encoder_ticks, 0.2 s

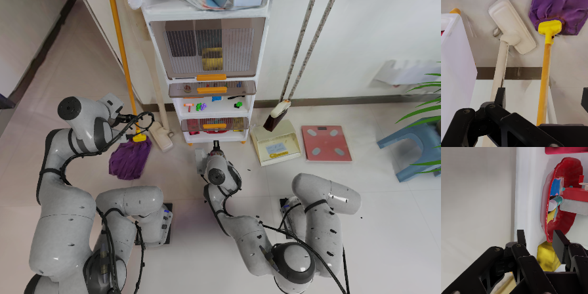R joints -24 -74 103 -143 62 155 124, 325 39 156, 75 0 -66, 66 1 75, 39. L joints 4 -64 7 -161 3 127 7, 349 443 399, 50 0 -87, 0 100 0, 89. Camera -198 22 1136, 47 0 -88, -4 -100 -2
1773,1209,3216,425,2750,3815,3463,39,2096,1323,2131,215,2080,3494,2125,89

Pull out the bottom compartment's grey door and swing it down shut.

1867,1205,3090,368,2679,3749,3459,51,2096,1323,2131,215,2080,3494,2125,89
